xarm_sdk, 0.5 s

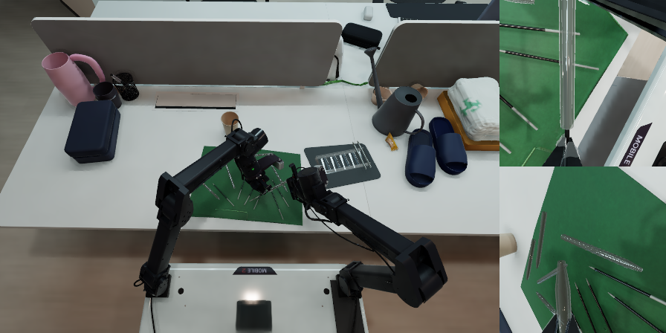R 324 -125 106, 66 30 -69, -60 -34 -72, 8. L 284 -34 111, -30 -39 -87, -76 -45 47, 2. Camera -102 11 958, 49 0 -87, 0 -100 0
right.set_servo_cartesian([323.9, -125.3, 106.3, -133.7, -2.4, -62.8])
right.set_gripper_position(75)
left.set_servo_cartesian([283.7, -33.5, 111.2, 151.5, -9.1, -54.1])
left.set_gripper_position(20)

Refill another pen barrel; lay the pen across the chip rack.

right.set_servo_cartesian([324.0, -125.2, 106.5, -133.7, -2.3, -62.9])
right.set_gripper_position(0)
left.set_servo_cartesian([287.7, -18.4, 127.9, 152.6, -8.9, -52.6])
left.set_gripper_position(125)
